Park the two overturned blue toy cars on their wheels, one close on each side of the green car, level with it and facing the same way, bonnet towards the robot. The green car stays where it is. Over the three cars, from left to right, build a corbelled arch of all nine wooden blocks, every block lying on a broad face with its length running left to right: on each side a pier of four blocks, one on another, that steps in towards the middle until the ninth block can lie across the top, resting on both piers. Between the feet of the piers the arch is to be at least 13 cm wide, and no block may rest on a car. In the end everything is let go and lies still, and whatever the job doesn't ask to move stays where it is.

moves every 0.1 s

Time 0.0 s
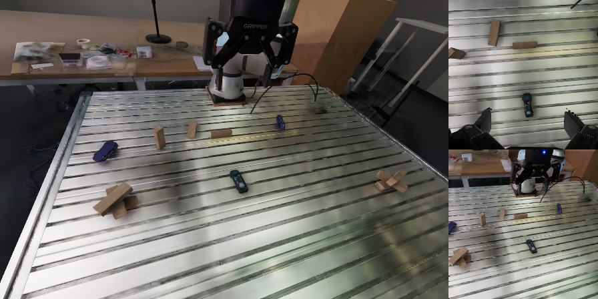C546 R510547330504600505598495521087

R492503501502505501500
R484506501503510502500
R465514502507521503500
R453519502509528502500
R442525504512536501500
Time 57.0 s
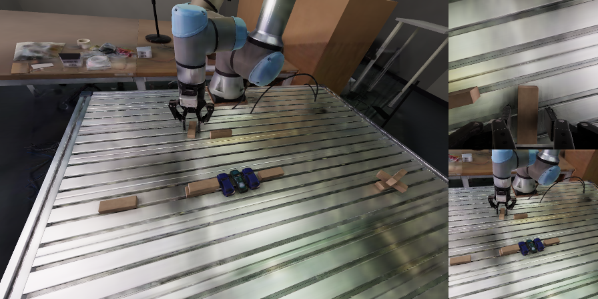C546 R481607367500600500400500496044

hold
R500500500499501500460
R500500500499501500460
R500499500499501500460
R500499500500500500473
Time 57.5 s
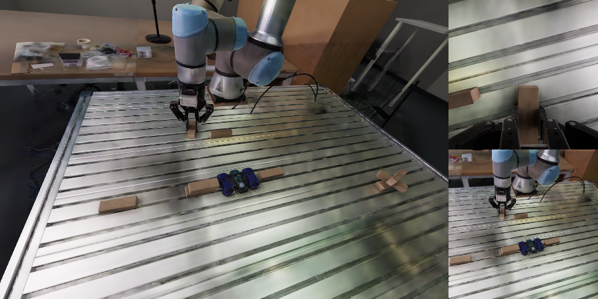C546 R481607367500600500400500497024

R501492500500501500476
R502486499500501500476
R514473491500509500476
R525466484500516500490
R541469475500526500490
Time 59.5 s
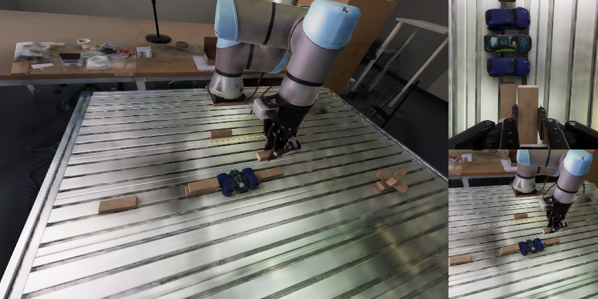C546 R540593333501600500468500595024

R502504493
R504508486
R506515481
R505519482500501499490
R504518488
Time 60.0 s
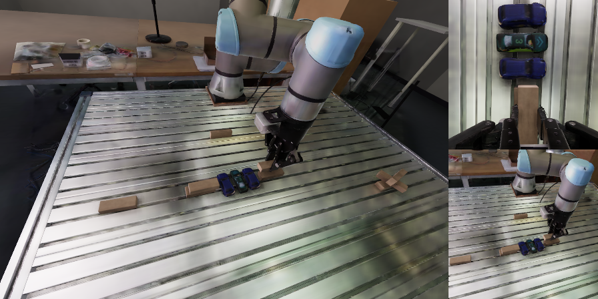C546 R541599327501600500468500595024

R502514494
R501509498
R501507499
R501504501500500500520
R500502501500500500520
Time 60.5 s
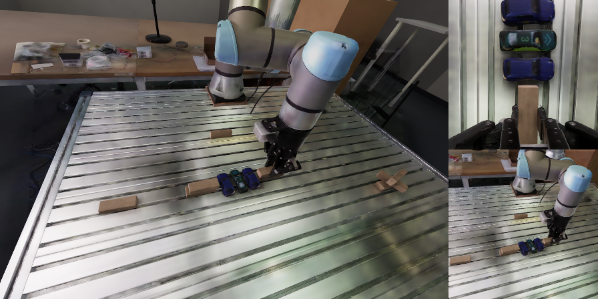C546 R542602325501600500469500595028

R500501501500500500520
R500500501500500500512
hold
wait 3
R505493500501502499500
R511485501501504497500
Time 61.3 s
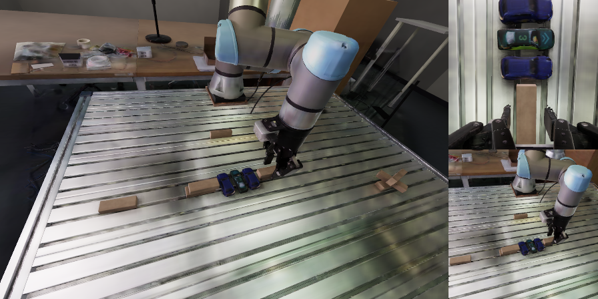C546 R542602326501600500469500595044

R527471502502511493540
R539462503502516491540
R554461504502522487540
R561466505501525486530
R568479506500528483517
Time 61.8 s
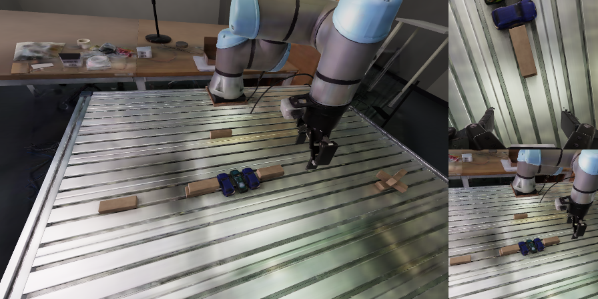C546 R561588328518598501496500600082

R570487506499529483505
R571496507497529483500
R571499507496530484500
R571501507494530484500
R571501507493530484500
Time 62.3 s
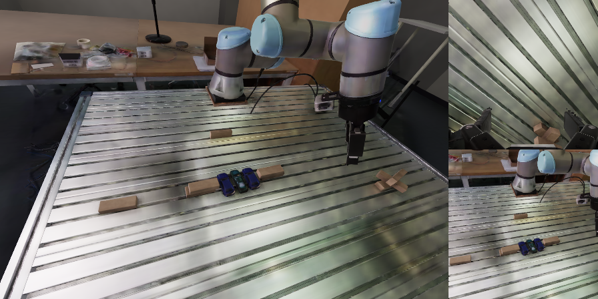C546 R593584330539590481542501591087

R570502507491529485500
R570505507490529486500
R565509506490528488500
R562512506490526489500
R546511504492519493500
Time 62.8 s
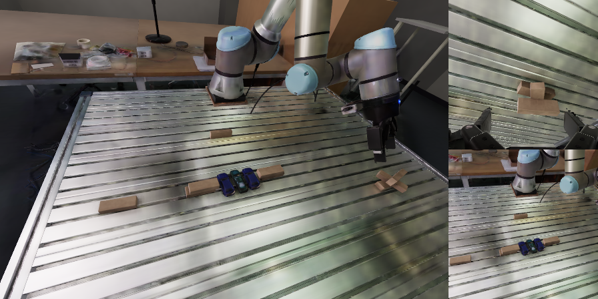C546 R626587333540574446580500560087

R533510503494513495500
R514505500497506498500
R506503500499503499500
hold
hold
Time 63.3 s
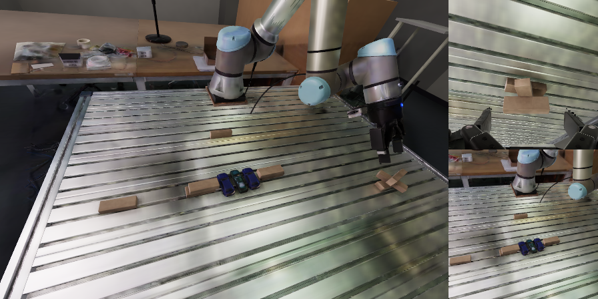C546 R632589333537571440585500553087

hold
hold
R504507495
R507513489
R510521483
R511523480
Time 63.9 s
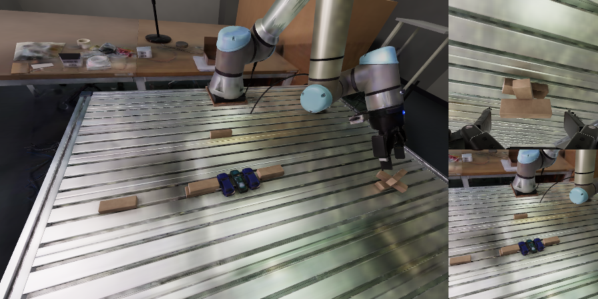C546 R635594329537571440585500553087

R509520484
R506514488
R502508493
R502506494
R501504498
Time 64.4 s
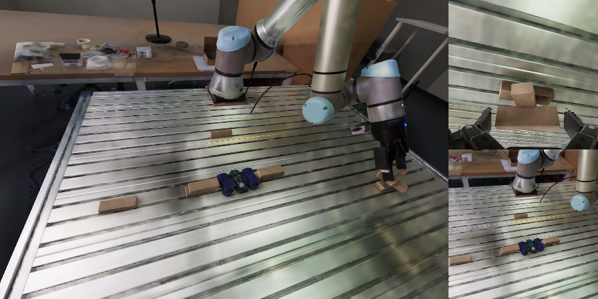C546 R637598325537571440585500553087

R500502499
hold
hold
R499501500500500500460
R499501500500500500460
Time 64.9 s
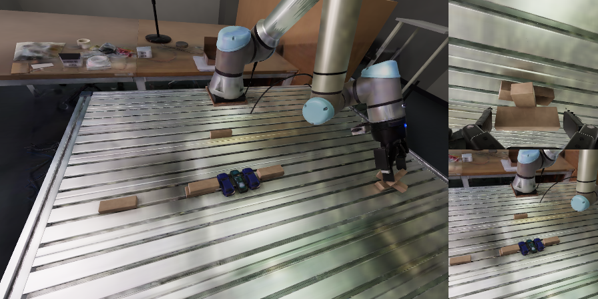C546 R638599325538571440585500553080

R499500500500500500460
R499500500500500501460
R497491500501500501460
R495483499502500501460
R477470498509502505490
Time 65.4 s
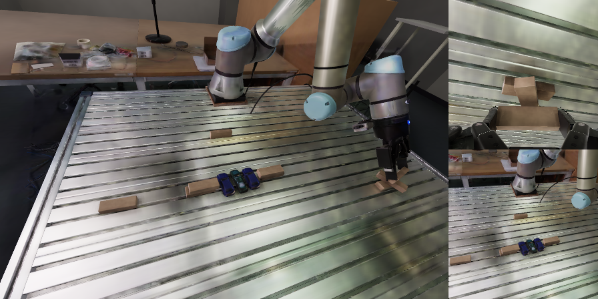C546 R636595325536573442585500553075

R459465497516503510490
R438471496524504514490
R431485495527504516490
R426494494529505516490
R426495494530505516490
